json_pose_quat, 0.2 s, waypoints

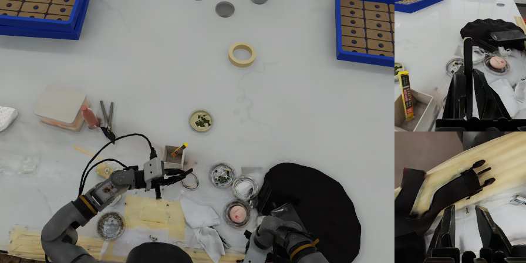R 127 -212 27, -28 9 -96, 38 93 -2, 24. L 307 15 141, 30 -92 -27, -95 -31 2, 10. Camera 39 -40 1030, 42 2 -91, 11 -99 2
{"right": {"position": [0.127, -0.212, 0.027], "rotation": [0.149, -0.193, -0.970, -0.017], "gripper": 0.024}, "left": {"position": [0.307, 0.015, 0.141], "rotation": [0.360, 0.648, -0.463, 0.486], "gripper": 0.010}}

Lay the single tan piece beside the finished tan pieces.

{"right": {"position": [0.128, -0.211, 0.028], "rotation": [0.140, -0.167, -0.976, -0.015]}, "left": {"position": [0.311, 0.017, 0.149], "rotation": [0.355, 0.646, -0.452, 0.503], "gripper": 0.004}}
